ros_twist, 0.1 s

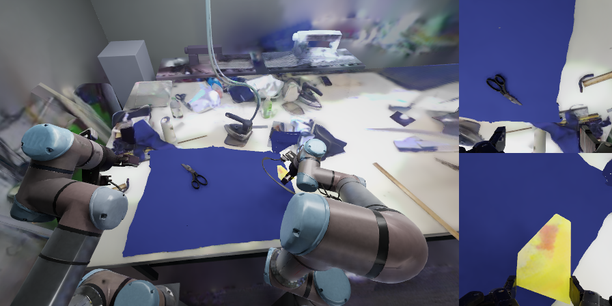R 468 -315 115, 22 9 -97, 59 -80 6, 64. L 372 358 425, 51 -3 -86, 3 100 -1, 87. Camera -103 14 969, 67 -4 -74, -8 -100 -2

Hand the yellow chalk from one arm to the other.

right_twist: {linear: {x: 0.025, y: 0.226, z: 0.083}, angular: {x: 0.15, y: -0.13, z: 0.24}}
right_gripper: {position: 0.054}
left_twist: {linear: {x: 0.000, y: 0.000, z: 0.000}, angular: {x: 0.00, y: 0.00, z: 0.00}}
left_gripper: {position: 0.087}
